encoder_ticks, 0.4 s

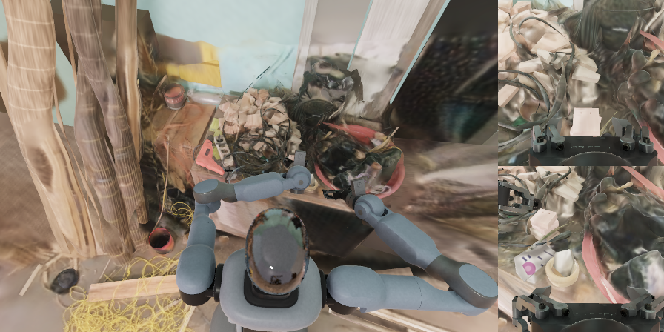R joints 16 1 -60 123 97 -31 22, 493 -300 133, 67 20 -72, 28 -96 0, 102. L joints -10 -85 48 -85 -108 17 -81, 633 -128 148, 76 -6 -65, -8 -100 0, 70. Camera -163 47 1273, 55 3 -83, 6 -100 0
2232,2064,1367,3443,3148,1701,2295,102,1932,1078,2595,1084,818,2243,1127,70

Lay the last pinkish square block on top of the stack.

2232,2064,1367,3443,3148,1701,2295,103,1900,1086,2614,1058,782,2225,1111,71
